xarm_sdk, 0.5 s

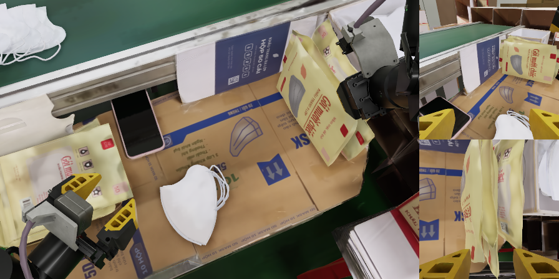R 354 -299 224, 50 -3 -87, 21 -97 16, 33. L 269 105 214, 68 -73 -8, -73 -68 1, 60. Camera 59 7 806, 41 -9 -91, -21 -98 0
right.set_servo_cartesian([354.0, -299.3, 224.3, 169.7, -28.1, 17.1])
right.set_gripper_position(296)
left.set_servo_cartesian([269.4, 105.5, 213.6, 171.1, -85.5, -38.2])
left.set_gripper_position(547)

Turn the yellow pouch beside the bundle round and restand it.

right.set_servo_cartesian([350.2, -287.3, 205.2, 166.0, -22.6, 18.6])
right.set_gripper_position(257)
left.set_servo_cartesian([269.5, 105.5, 213.4, 170.8, -85.5, -37.9])
left.set_gripper_position(544)
